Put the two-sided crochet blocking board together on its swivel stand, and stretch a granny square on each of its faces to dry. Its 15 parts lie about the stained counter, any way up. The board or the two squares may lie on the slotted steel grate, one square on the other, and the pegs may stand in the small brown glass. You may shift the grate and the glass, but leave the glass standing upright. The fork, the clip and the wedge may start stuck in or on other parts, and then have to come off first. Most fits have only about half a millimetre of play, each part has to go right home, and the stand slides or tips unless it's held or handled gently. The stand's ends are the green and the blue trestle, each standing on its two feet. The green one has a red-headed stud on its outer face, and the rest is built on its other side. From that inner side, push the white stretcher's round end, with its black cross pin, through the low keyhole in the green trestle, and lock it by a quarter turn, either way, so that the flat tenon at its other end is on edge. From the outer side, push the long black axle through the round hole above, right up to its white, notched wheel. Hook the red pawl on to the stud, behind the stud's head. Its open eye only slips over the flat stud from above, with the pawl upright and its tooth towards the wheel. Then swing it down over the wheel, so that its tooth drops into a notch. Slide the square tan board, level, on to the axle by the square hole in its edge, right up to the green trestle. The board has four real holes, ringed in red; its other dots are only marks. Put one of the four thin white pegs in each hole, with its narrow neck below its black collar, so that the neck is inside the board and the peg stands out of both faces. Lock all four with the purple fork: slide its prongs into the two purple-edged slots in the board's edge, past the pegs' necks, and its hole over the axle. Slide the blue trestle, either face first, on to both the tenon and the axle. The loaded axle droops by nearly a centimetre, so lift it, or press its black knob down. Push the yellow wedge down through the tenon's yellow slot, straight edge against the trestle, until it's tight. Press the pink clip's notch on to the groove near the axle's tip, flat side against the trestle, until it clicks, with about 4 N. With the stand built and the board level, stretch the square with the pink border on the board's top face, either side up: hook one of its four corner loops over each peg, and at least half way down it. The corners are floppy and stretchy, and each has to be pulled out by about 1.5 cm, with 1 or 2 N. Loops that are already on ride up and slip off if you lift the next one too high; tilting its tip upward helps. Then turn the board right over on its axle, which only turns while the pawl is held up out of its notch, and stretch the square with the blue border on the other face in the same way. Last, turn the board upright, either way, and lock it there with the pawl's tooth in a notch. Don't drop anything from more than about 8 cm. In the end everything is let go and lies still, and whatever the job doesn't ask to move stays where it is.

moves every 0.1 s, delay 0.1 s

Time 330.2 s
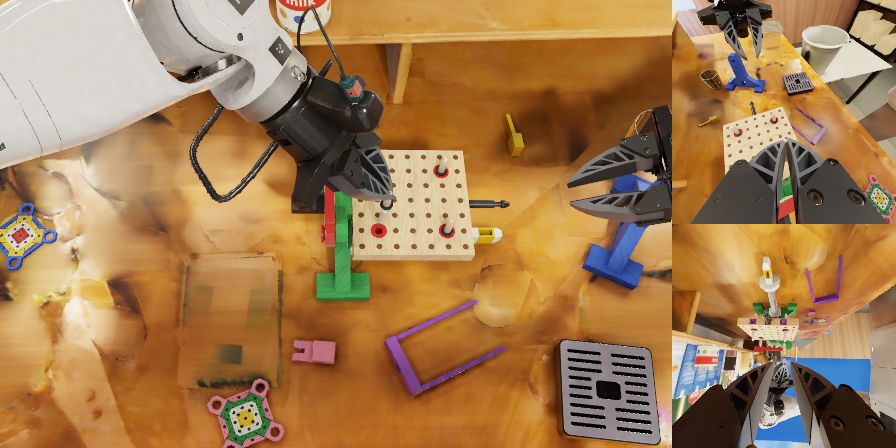C565 R559641324411545501500502400021e621569258 L511643323563575477467499406007e415577283

L499502499
L499501498
L499501498
L500501498
L500501498
L500501498
L500501498
L500501498
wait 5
L500502500500500500506
L500504500
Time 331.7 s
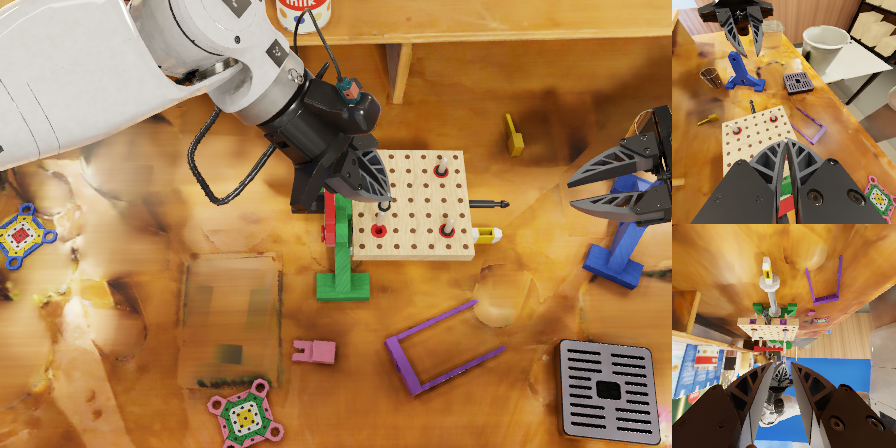C565 R559641324411545501500502400021e621569258 L510644323563574477467498405007e415577283

L500505500
L500505500
L500506500
L500505500
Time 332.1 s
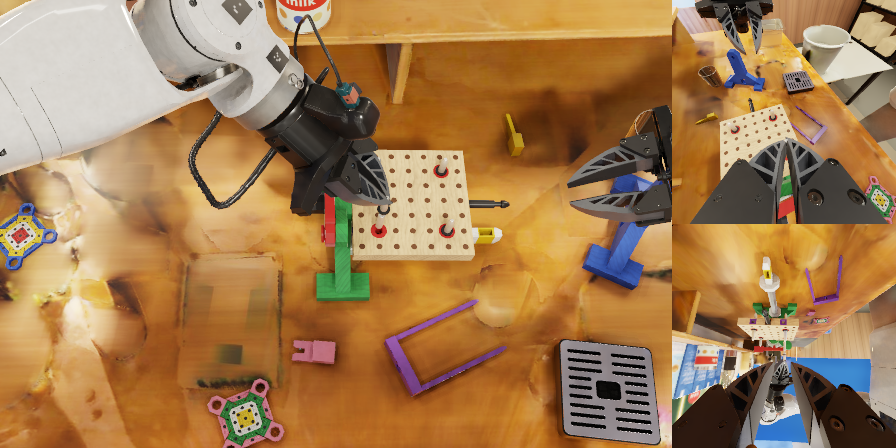C565 R559641324411545501500502400021e621569258 L510645323563574477468498405007e415578283

L500505500
L500505500
L500506500
L500505500
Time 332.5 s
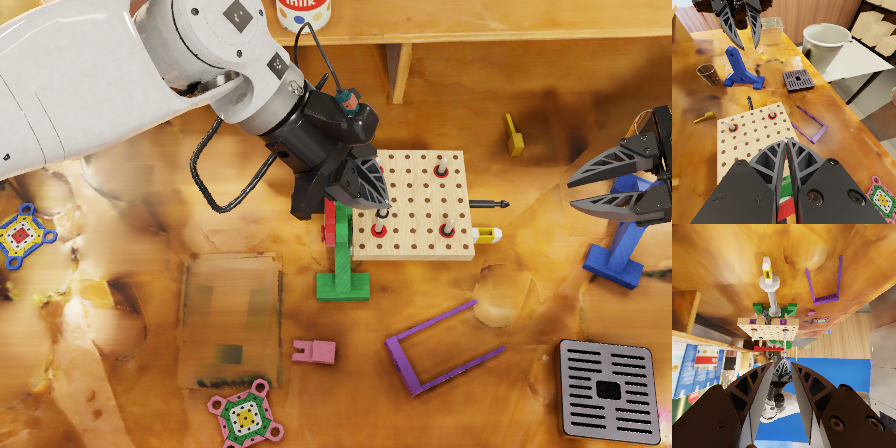C565 R559641324411545501500502400021e621569258 L510647323563574477468498405007e415579283

L500505501
L500506501
L500505501
L500504501
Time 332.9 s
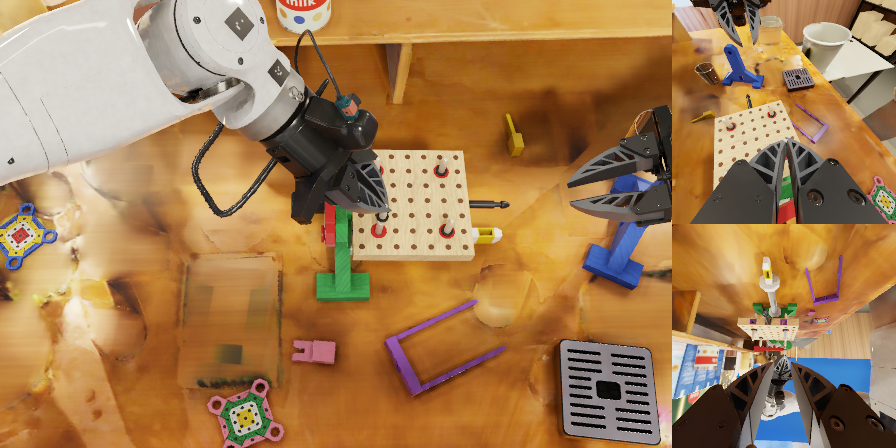C565 R559641324411545501500502400021e621569258 L510649322563574477467498405007e415580283

L500505501
L500506501
L500504501
L500504501
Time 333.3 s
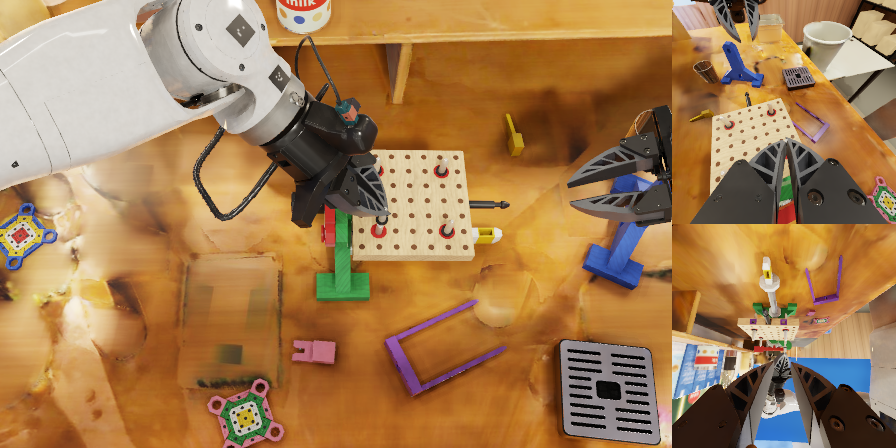C565 R559641324411545501500502400021e621569258 L510651322563574477468498405007e415581284

L499505501
L499506501
L500504502
L500504502
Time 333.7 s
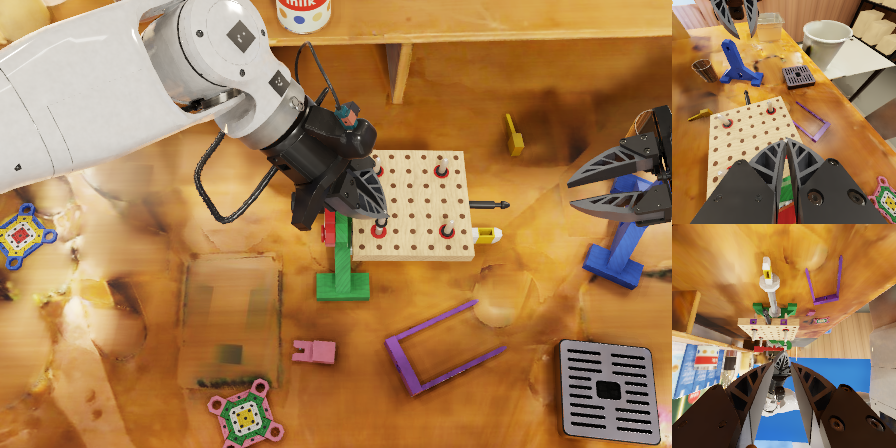C565 R559641324411545501500502400021e621569258 L510652322563574477467498405007e415581284

L500505501
L500506501
L500504501
L500504501
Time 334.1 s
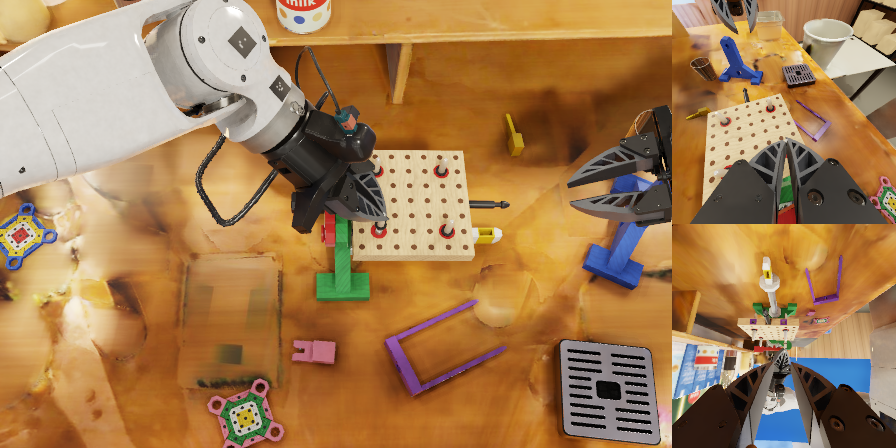C565 R559641324411545501500502400021e621569258 L510654322563574477468498405007e415582284

L500505501
L499506501
L500504501
L500504502
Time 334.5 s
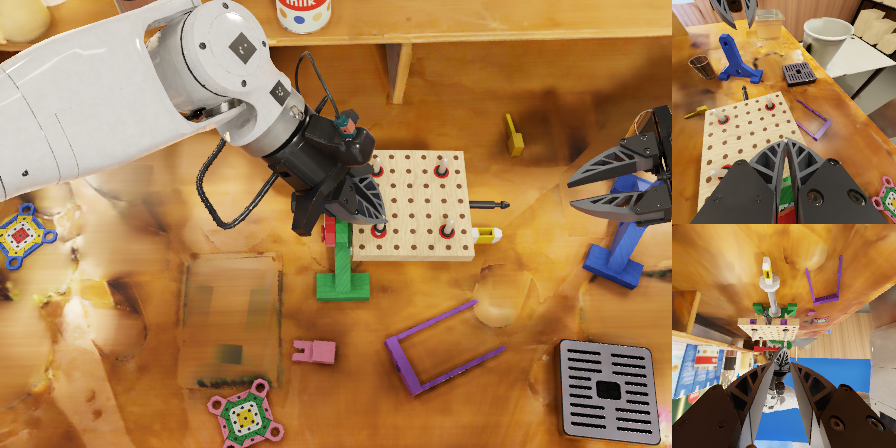C565 R559641324411545501500502400021e621569258 L510656322563574477468498405007e415583284

L500505502
L499506501
L500504501
L500502501
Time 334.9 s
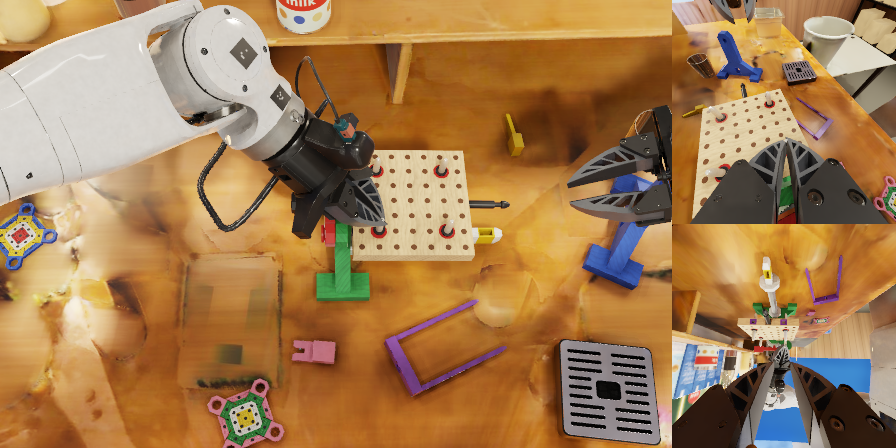C565 R559641324411545501500502400021e621569258 L510658322563574477467498405007e416583284

hold
hold
hold
L500500501500500499515
L500500501500500499515
